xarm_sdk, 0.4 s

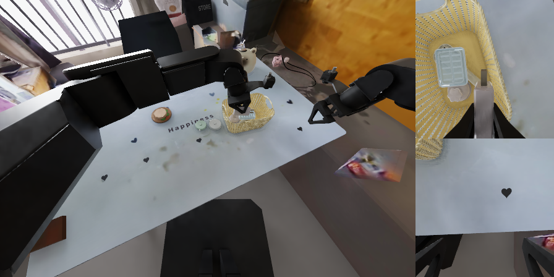R 493 -348 150, 16 7 -99, 35 -94 -1, 81. L 551 -97 132, -3 -36 -93, -100 7 1, 17. Base. Camera 217 24 502, 50 2 -87, -1 -100 -2
right.set_servo_cartesian([493.0, -348.3, 150.2, -179.6, -9.9, 20.6])
right.set_gripper_position(692)
left.set_servo_cartesian([551.5, -97.5, 132.4, 179.4, -21.1, -93.6])
left.set_gripper_position(148)
base.move(0.0, 0.0, 0.0)

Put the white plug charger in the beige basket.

right.set_servo_cartesian([481.1, -370.6, 152.8, -179.6, -10.1, 22.8])
right.set_gripper_position(697)
left.set_servo_cartesian([570.3, -118.3, 107.0, 180.3, -20.8, -91.8])
left.set_gripper_position(0)
base.move(0.0, 0.0, -0.2)
